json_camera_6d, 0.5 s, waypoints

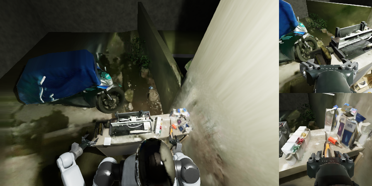R 341 434 1151, 11 -28 95, 99 13 -8, 46. L -430 403 1058, 28 -25 93, 94 29 -20, 102. Camera 1226, 3 -62 -79
{"right": {"position": [0.341, 0.434, 1.151], "rotation": [0.106, -0.950, -0.293, 0.988, 0.134, -0.077], "gripper": 0.046}, "left": {"position": [-0.430, 0.403, 1.058], "rotation": [0.215, -0.925, -0.313, 0.937, 0.285, -0.201], "gripper": 0.102}}

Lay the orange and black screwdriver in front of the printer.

{"right": {"position": [0.347, 0.433, 1.209], "rotation": [0.098, -0.952, -0.291, 0.991, 0.119, -0.056], "gripper": 0.045}, "left": {"position": [-0.430, 0.403, 1.058], "rotation": [0.215, -0.925, -0.313, 0.937, 0.285, -0.201], "gripper": 0.102}}
